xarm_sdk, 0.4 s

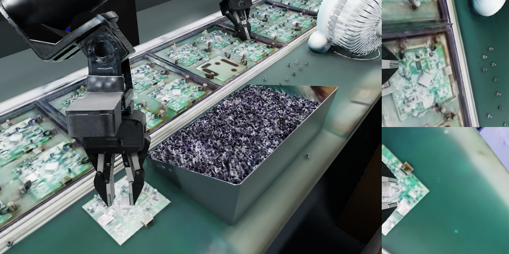R 503 -511 32, 27 -29 -92, -71 -70 1, 26. L 292 126 13, 56 -16 -81, -26 -96 1, 0. Camera 771 -659 404, -51 57 -64, 74 67 1
right.set_servo_cartesian([502.6, -510.6, 32.3, 179.5, -23.4, -45.2])
right.set_gripper_position(209)
left.set_servo_cartesian([292.1, 126.2, 13.4, 179.6, -35.8, -14.9])
left.set_gripper_position(0)

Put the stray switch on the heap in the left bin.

right.set_servo_cartesian([506.7, -511.4, 52.0, 180.0, -23.6, -45.4])
right.set_gripper_position(236)
left.set_servo_cartesian([288.5, 128.2, 9.5, 179.9, -34.9, -15.1])
